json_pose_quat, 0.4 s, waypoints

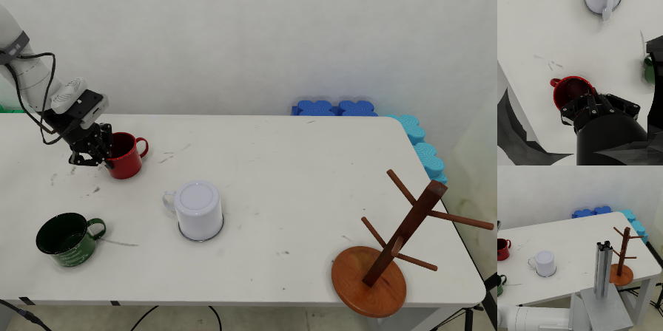R 483 276 65, 12 -21 -97, -99 5 -14, 8. Camera 74 -220 637, 65 21 -73, 31 -95 1
{"arm": {"position": [0.483, 0.276, 0.065], "rotation": [0.028, 0.677, -0.725, 0.120], "gripper": 0.008}}

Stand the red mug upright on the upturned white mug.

{"arm": {"position": [0.477, 0.264, 0.095], "rotation": [0.027, 0.677, -0.725, 0.120], "gripper": 0.000}}
